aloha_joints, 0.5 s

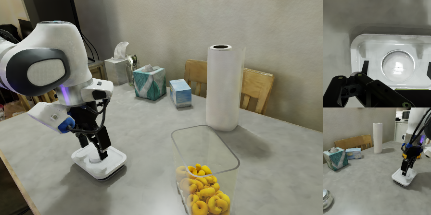R joints 4 19 1 -137 -2 157 2, 498 50 58, 1 0 -100, -7 100 0, 87. Camera 297 -440 440, 62 63 -47, 68 -73 -7
[0.076, 0.328, 0.023, -2.395, -0.038, 2.734, 0.030, 0.99]

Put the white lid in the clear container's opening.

[0.088, 0.373, 0.018, -2.355, -0.025, 2.737, 0.031, 1.00]
